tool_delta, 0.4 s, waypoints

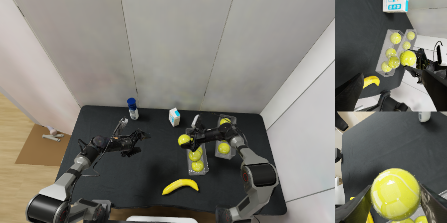R 109 887 411, -76 64 8, 36 32 87, 64. L -94 826 373, 73 60 33, 50 -79 35, 92. Camera 1060, 2 83 55, 100 -2 0

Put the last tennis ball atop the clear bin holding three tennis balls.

R460559417475475493485 L519478450511512516501
